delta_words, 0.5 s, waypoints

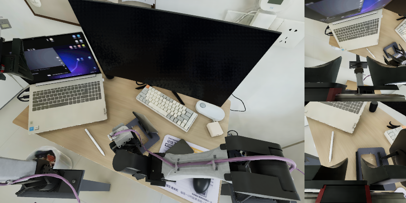R -131 579 185, -56 34 76, 80 -4 60, 45. L -439 322 310, -1 89 46, 100 1 0, 87. Camera 626, -1 84 54, 100 1 0

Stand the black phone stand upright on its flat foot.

R right 16 down 30 away 6 ccw 1 close 1
